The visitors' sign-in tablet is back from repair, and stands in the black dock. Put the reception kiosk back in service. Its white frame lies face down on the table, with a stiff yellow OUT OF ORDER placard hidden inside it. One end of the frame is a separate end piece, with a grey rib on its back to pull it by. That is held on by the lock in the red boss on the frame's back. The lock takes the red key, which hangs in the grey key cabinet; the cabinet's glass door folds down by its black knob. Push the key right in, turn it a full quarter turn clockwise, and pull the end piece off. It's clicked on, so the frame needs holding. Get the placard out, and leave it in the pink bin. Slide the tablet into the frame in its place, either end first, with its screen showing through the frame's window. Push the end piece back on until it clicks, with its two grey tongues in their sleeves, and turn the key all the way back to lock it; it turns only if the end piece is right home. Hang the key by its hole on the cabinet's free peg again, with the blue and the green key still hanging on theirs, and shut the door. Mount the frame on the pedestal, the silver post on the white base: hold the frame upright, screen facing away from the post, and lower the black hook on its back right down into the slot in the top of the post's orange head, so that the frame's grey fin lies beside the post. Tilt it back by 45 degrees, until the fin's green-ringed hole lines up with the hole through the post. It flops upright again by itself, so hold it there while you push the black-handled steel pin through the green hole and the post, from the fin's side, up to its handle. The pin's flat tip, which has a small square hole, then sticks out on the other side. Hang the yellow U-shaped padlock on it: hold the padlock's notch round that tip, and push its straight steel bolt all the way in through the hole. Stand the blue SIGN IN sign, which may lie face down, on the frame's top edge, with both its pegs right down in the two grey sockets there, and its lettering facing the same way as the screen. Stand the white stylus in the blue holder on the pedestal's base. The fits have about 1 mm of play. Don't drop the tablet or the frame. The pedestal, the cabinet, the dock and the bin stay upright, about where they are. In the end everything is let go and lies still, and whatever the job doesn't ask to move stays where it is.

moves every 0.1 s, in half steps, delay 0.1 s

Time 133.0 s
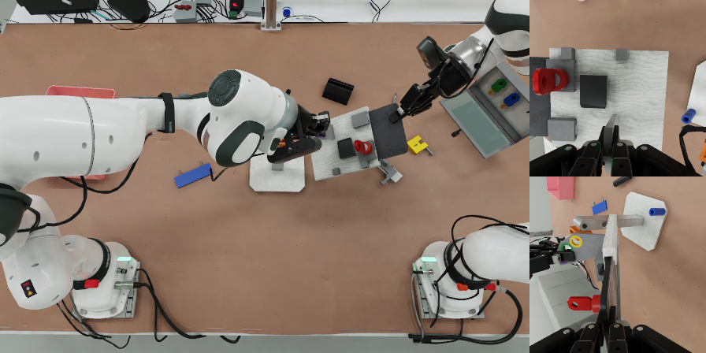C569 R578674356431561461559579518008e640589273 L539682352561577518422563496009e402595290

R464520506498494502492 L516482494
R476516508 L510490496
R484512510
R490510514 L498504500
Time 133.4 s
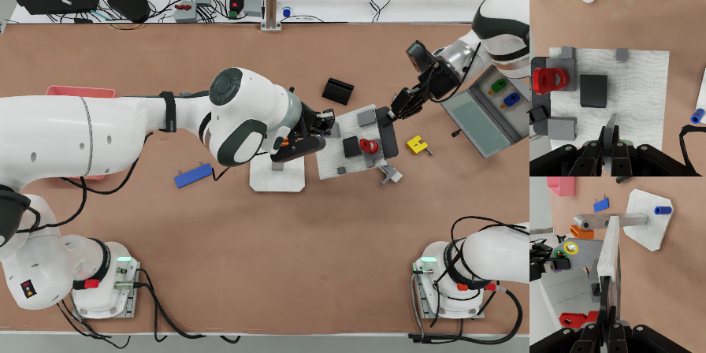C569 R574675355431560459558579519008e639589274 L542679351563576518423564498009e402595289

R492508514 L498506502
R494508514 L498506502
R496504514 L498506502
R500502512 L498506502
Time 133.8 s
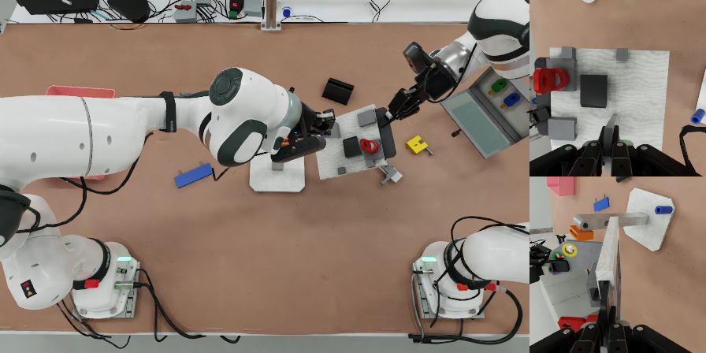C569 R573676355431560458558579518008e639589276 L541679351563576518423564497009e402595289

R502500510
R504498506
R504498502 L502502496
R506496500 L502502496
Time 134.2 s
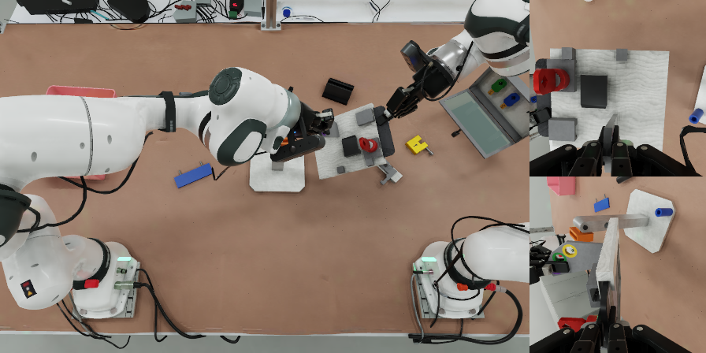C569 R573677357432560458558579519008e638589278 L541679352563576518423564496009e402595289

R506496500 L502502496
R506496500 L502502496
R504496500 L502502496
R504498500
hold
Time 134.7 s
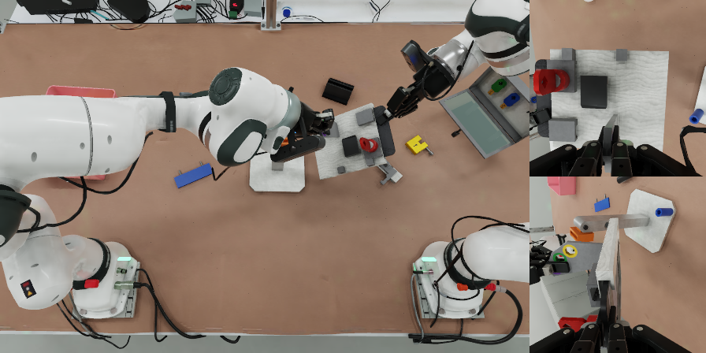C569 R573677357431559458558580519008e638589278 L541679351563576518423564497009e402595289

hold
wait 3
R502498498502502500523
R502498498502502500523
R502498498502502500523
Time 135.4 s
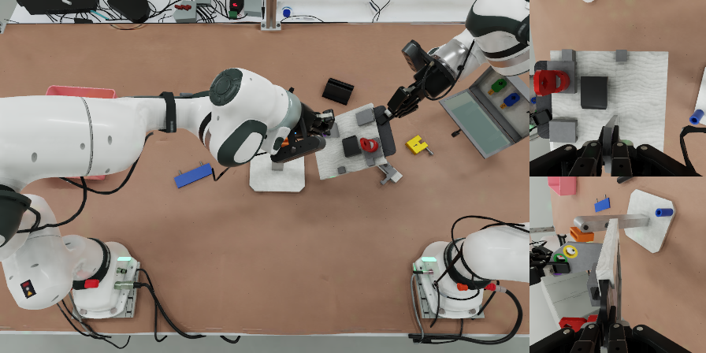C569 R573676357431559458557580519018e638589278 L541679351563576518423564497009e402595289

R500500496500500500513
R496504490 L500488506
R494504488 L500482508
R494504488 L500482508
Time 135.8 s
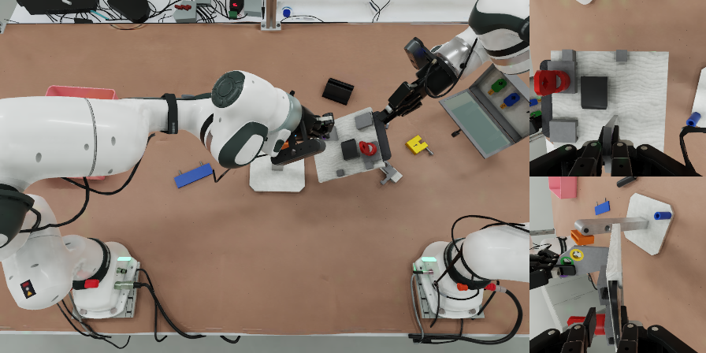C569 R574676358431560459557580519031e638589278 L541681350562577517422563497009e403595290

R494504488 L500484508
R496504488 L498488506
R498504492 L496492506
R500502494 L494496504
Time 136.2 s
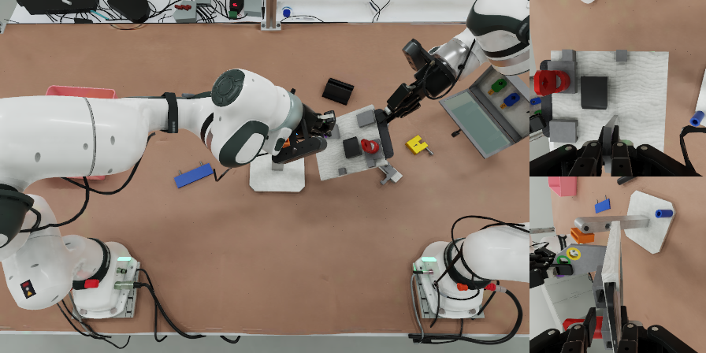C569 R573676357431559458557580519031e638589278 L542680351563576517423564497009e403595290

L494498502
L494498500
R520480512 L494498498
R540464526 L496500498
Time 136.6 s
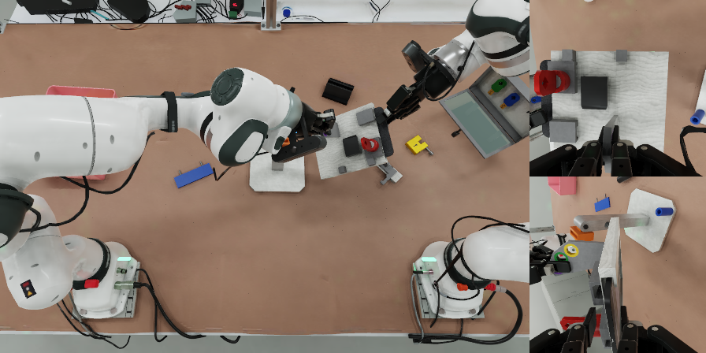C569 R573676357431559458557580519031e639589278 L542679352563576518423564497009e403595290

R554462532496506496500 L496500496
R564468534492508490500 L496502496
R562498526484514480507 L506530486496492512492
R554524516476520472507 L516556476490484524492
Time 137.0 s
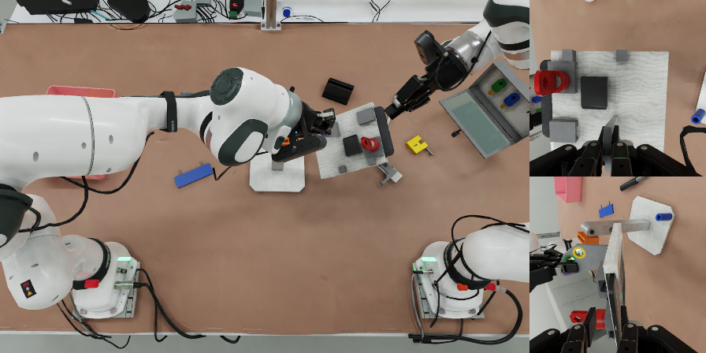C569 R579671361429558461558580514031e640589277 L542679351562576518423564496009e403595290

R540532508478516474507 L520558478490484524492
R538544506476516472506 L536570478488480526492
R540556506474520468505 L550580482486478528492
R536554508478518472505 L552570490488480524492
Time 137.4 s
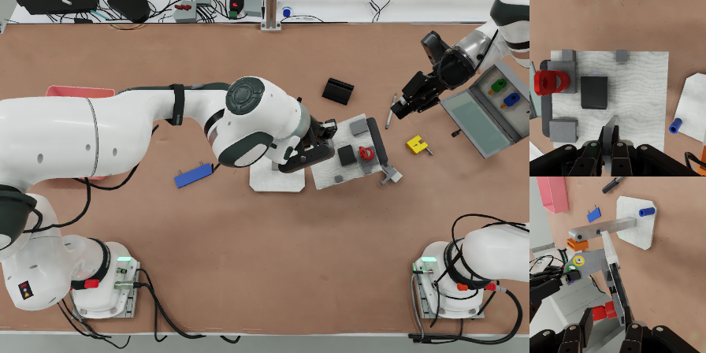C569 R583673361430560461565576501040e640589277 L541686346551584518417554485009e405596290

R536562510476520470506 L560578490488480526492
R540570512474522468505 L562586488486478528492
R536564512478516472505 L552574494490482524492
R536574514476518470506 L556580490488480524492
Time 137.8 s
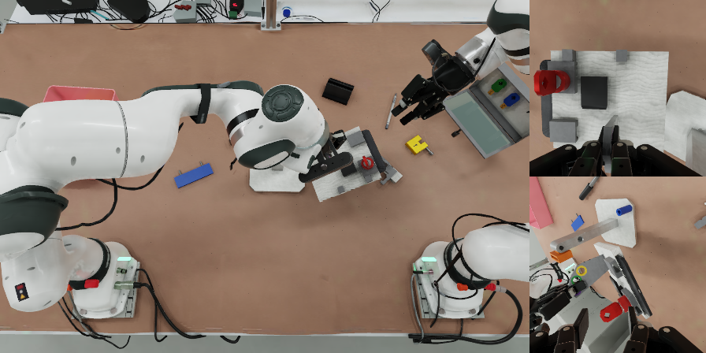C569 R586679361432563463572568485047e640589277 L545696342538591516413541471009e413600291

R538584514472520468505 L558586488486478526492
R534576516476516472505 L548572490488482524492
R536588514474518470506 L552578488486480526492
R538598514472520468505 L556584484484478526492
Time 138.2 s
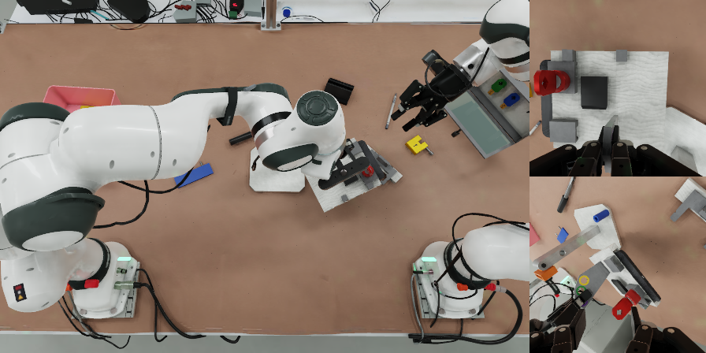C569 R589688361435566463576557468053e639589280 L549706339524596511413526457009e424608294

R534584514476516472505 L548572488486484522492
R534592512476516472500 L548570484486486518492
R536600512474518472500 L546568482486486516492
R534592512476516472500 L538558478486488514492
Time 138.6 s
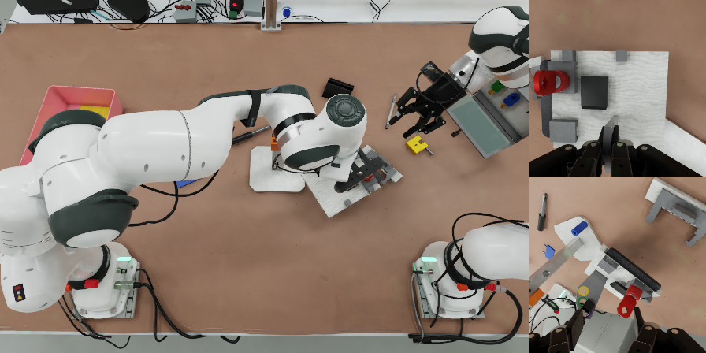C569 R592698362437569463576545454058e639589285 L553713338514599507416515448009e432616296

R536600510474516472500 L536554476486490512492
R536606510474516472500 L534552476486492512492
R534604510476514474500 L530550476486494510492
R534610510474516474500 L526556476488496508492
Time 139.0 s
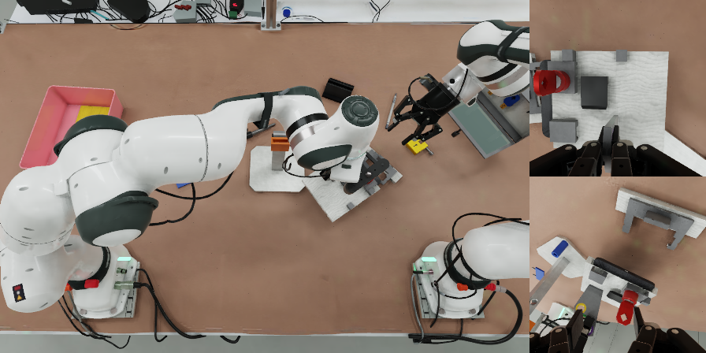C569 R596710362440571462574532441058e639590291 L555718337509600503419509442009e437622297

R536614510474516472500 L524566476490498508492
R536614508474516472500 L522570476490498506492
R534610508474514474500 L518572478490500506492
R530600506476512478500 L516568480492500504492
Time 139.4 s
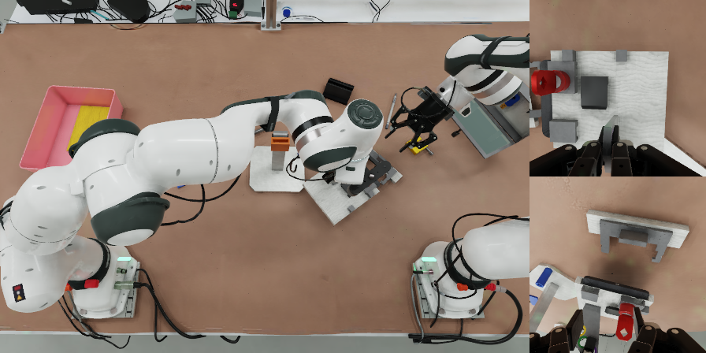C569 R599723363443572461570518431058e638592300 L556724336507600501420506441009e440626298

R526590506480508480500 L514562482492500504492
R524576510482506482500 L516554484494500502492
R522564512486504484500 L516548484494502500492
R520554512488502486500 L516544484494502500492
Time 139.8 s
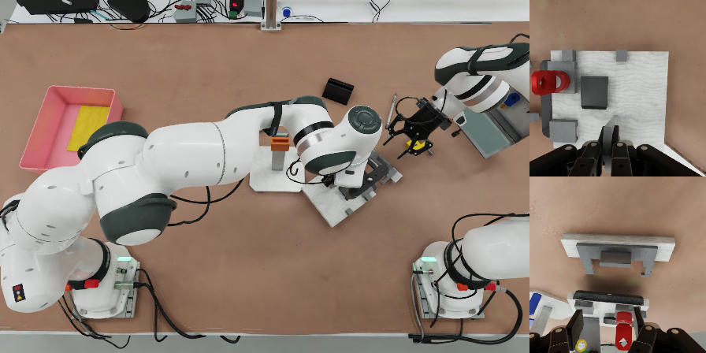C569 R601732362444573460566508425058e638595307 L556729336505600500420505440009e442628299

R516544512490500488500 L516540484494502500492
R514534510492498490500 L514540484494502500492
R512528510494496492500 L514542484494502500492
R512524510494494492500 L514544484494502500492
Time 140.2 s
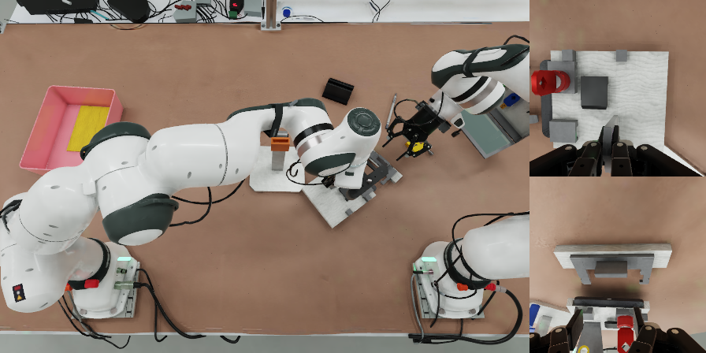C569 R602735362445573459564506423058e638596310 L557730336506600501420505440009e442629299

R512524510494494492500 L512546484494502502492
R512524510494494492500 L512548484494502502492
R508522508496496494500 L512548484494502500492
R504518506 L514542486
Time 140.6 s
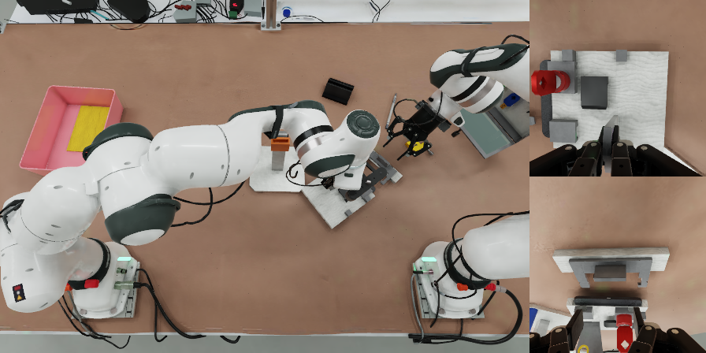C569 R603736363447574458565503424058e638596311 L556732336505600500420505440009e443630299

R504512504 L512536486
R504504500 L510532484494502502492
R504496500 L510530484494502502492
R502492498 L510528484494502502492
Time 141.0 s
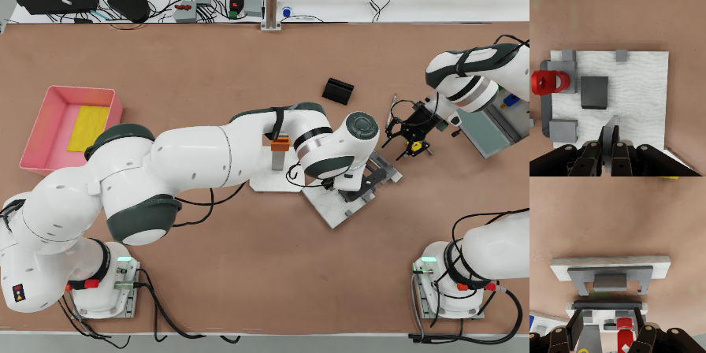C569 R603739364449574456566501425058e638598314 L557734336506600500420505440009e443631299

R500492498 L510528484494502502492
R498492496 L508526486494502502492
R498492496 L506520490
R498492496 L504510496
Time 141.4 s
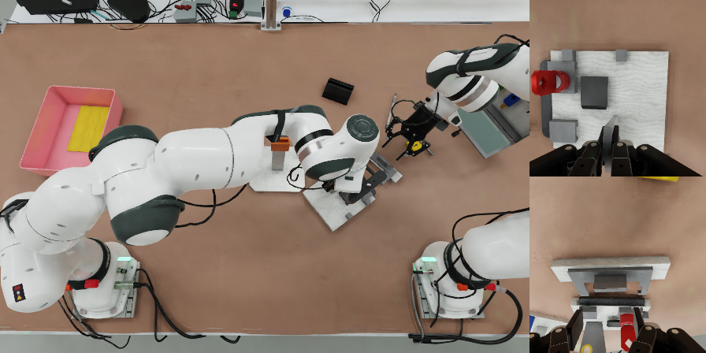C569 R603739364448574456566501425058e638598314 L558736334506600499420504440009e444632299

R500492496 L500508498
R500492496 L500508498
R500494496 L498508498
R500494496 L496508498
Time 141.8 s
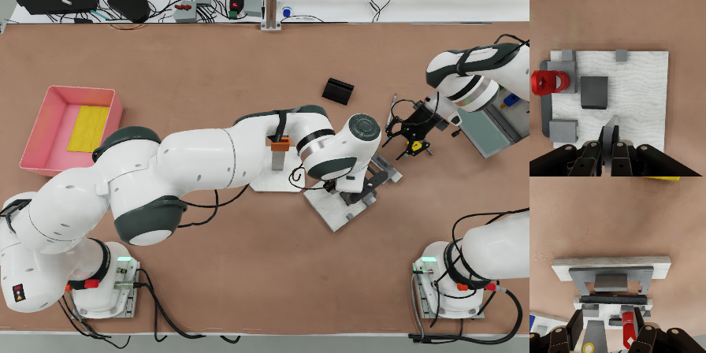C569 R603738364448574457566502425058e638598314 L558736334505600498420503440009e445634300

R500496494 L496508498
R500498492 L496508498
R500500494 L496508498
L496508498
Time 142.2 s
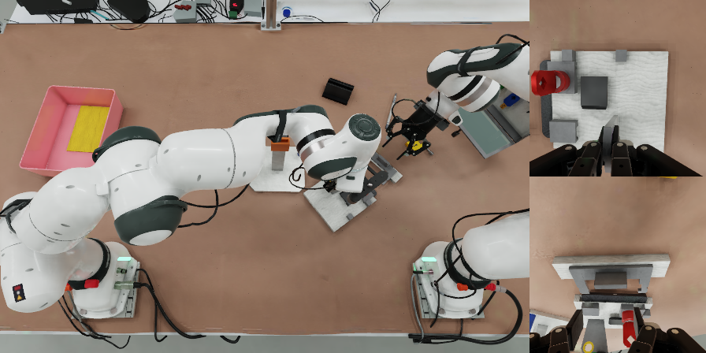C569 R603738364449574457566502425058e638597313 L558736334505600498420503441009e445634300

L496508498
L496506498
L496506498
L496506498
L496506498
L496506498
L496506498
L496506498
L496506498
L496506498
R498524500498498502500 L496506498
R496542500 L496506498
R494550498496498502500 L496506498
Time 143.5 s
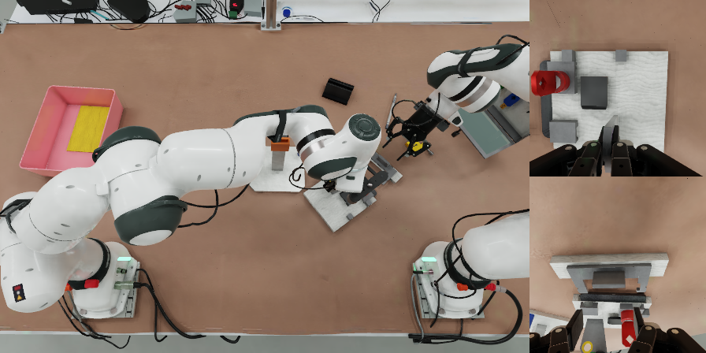C569 R603738363449574457566502425058e638598313 L559736334505600498419503441009e445634300

R492560498496496504500 L496506498
R490562498496496504500 L496506498
R488558502496496506500 L496506498
R486552508498496506500 L496506498
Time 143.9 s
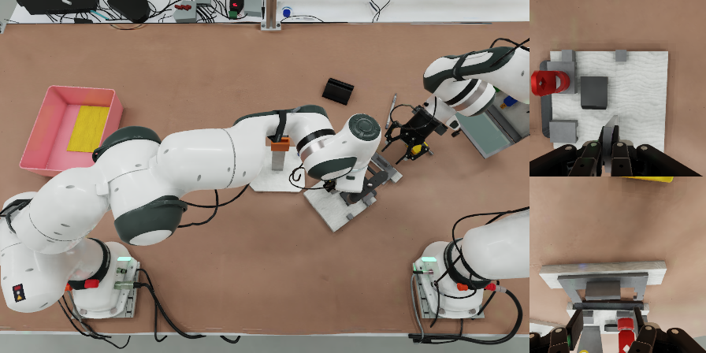C569 R604744361450574455566499425058e638599317 L559736334505600498419503441009e445634300

R484546512498496506500 L496506498
R484540512500498506500 L496506498
R480538510500498506500 L496506498
R478536506500498508500 L496506498
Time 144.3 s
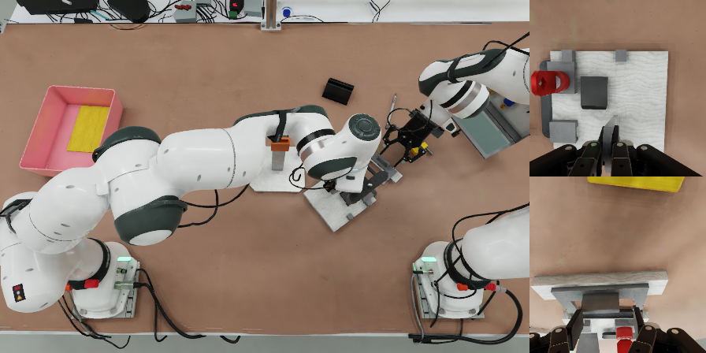C569 R604747361450573453567498426058e637601320 L559736334505600498419503441009e445634300

R476532504502498508500 L496506498
R478528506502500508500 L496506498
R480526508502500508500 L496506498
R482524508500500508500 L496506498
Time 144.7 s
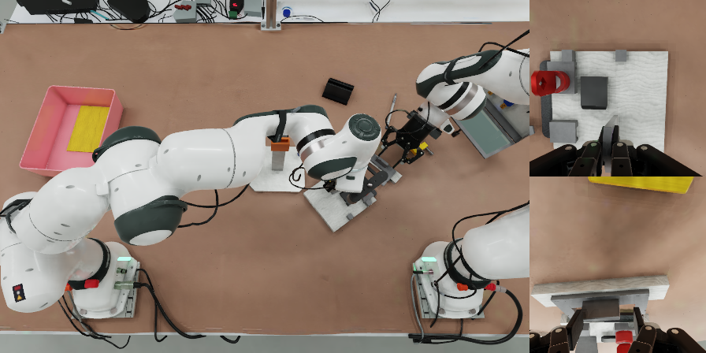C569 R603749361450573453567498426058e637602321 L559736334505600498419503441009e445634300

R482522508500500506500 L496506498
R482522508500500506500 L496506498
R484520508 L496506498
R490518506 L496506498
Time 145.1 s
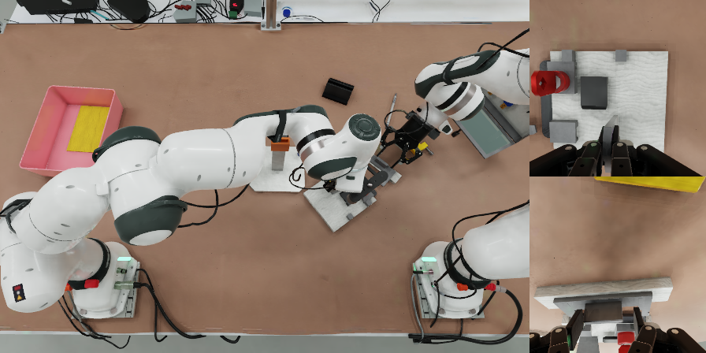C569 R601750361449572453567500426058e637603323 L559736334505600498419503441009e445634300

R494510504 L496506498
R498502504 L496506498
R500494504 L496506498
R502494500 L496506498
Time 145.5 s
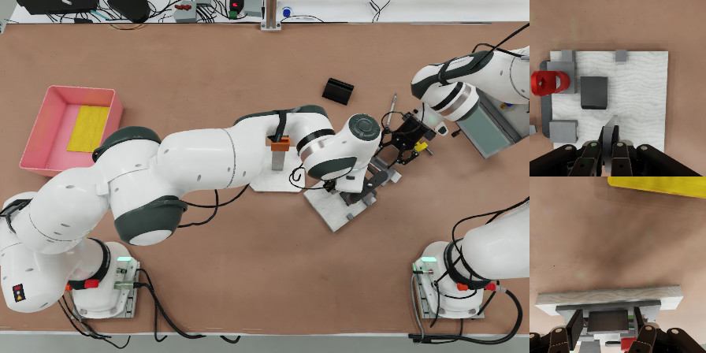C569 R600752362448571453568500426058e637605325 L559736334505600498419503441009e445634300

R502494498 L496506498
R502494498 L496506498
R502494498 L496506498
R502494498 L496506498
R502494498 L496506498
R502494498 L496506498
R502494498 L496506498
R502494498 L496506498
R502494498 L496506498
R502494498 L496506498
R502494498 L496506498
R502496498 L496506498
R502496496 L496506498
R502498496 L496506498
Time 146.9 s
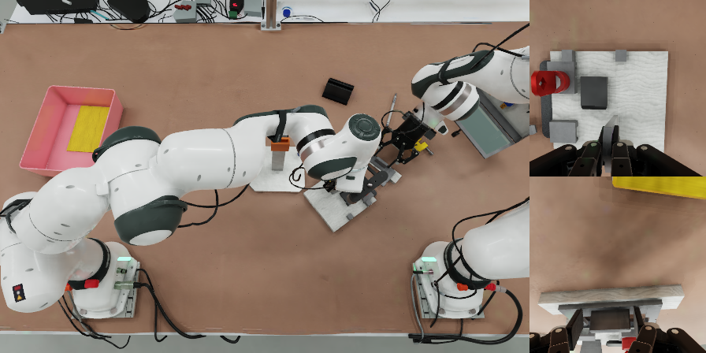C569 R600752362448572453568500426058e637605325 L559736334505600498419503441009e445634300

R502498494 L496506498
R502500494 L496506498
R502500496 L496506498
L496506498
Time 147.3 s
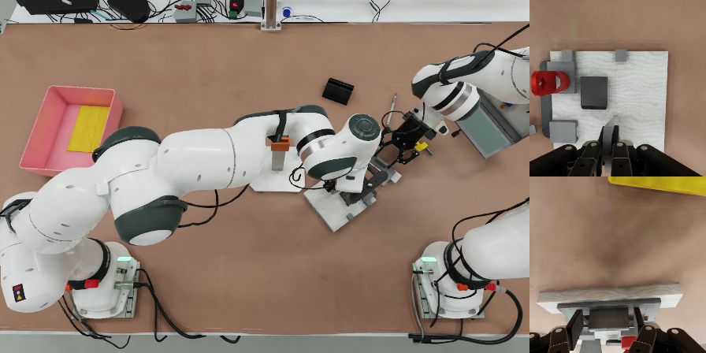C569 R600751362448572453567500426058e637604324 L559736334505600498419503441009e445634300

L496506498
L496506498
L496506498
R496500498500492500500 L496506498
R492500494500486502500 L496506498
R488498490500478502500 L496506498
R488498490500480500500 L496506498
R492500496500482500500 L496506498
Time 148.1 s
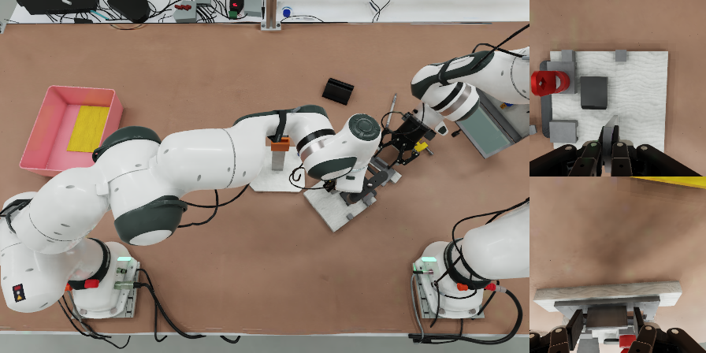C569 R599751360450571451570500428058e636604324 L559736334505600498419503441009e445634300

R496502500500486500500 L496506498
R500502500500488500500 L496506498
R502502500500490500500 L496506498
R502502500500490500500 L496506498
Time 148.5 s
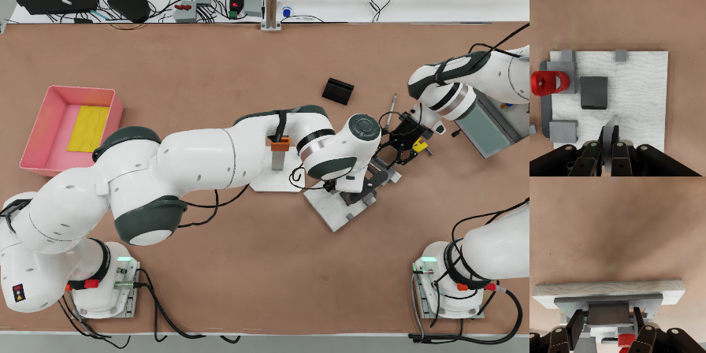C569 R599751360451572450571500430058e636604324 L559736334505600498419503441009e445634300

R500502502500492500500 L496506498
R498504502 L496506498
R498506502 L496506498
R500506500 L496506498
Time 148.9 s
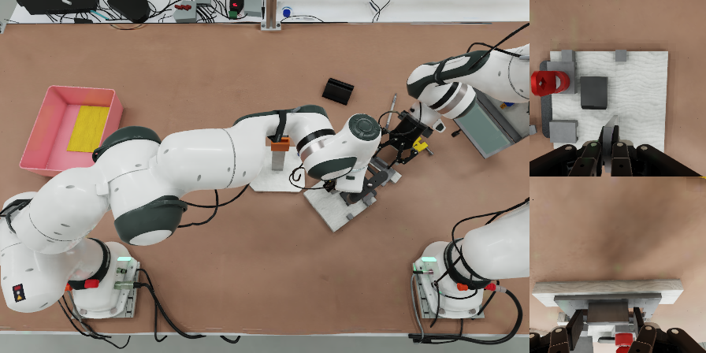C569 R599750360453572449574500432058e636604324 L559736334505600498419503441009e445634300

R500508500 L496506498
R500508500 L496506498
R500508500 L496506498
R500506500 L496506498
R500506502 L496506498
R500504502 L496506498
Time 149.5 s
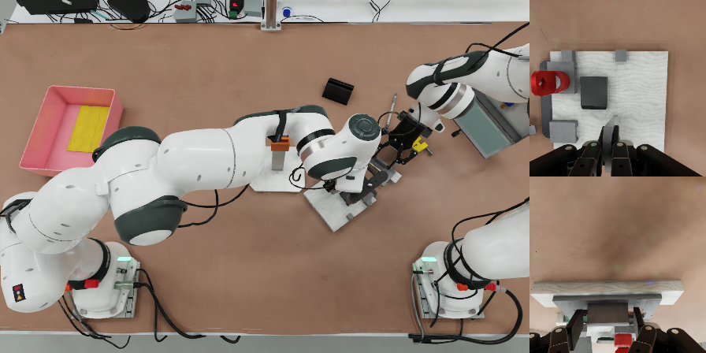C569 R599751360453572448574500433058e635605325 L559736334505600498419503441009e445634300

L496506498
L496506498
L496506498
L496506498
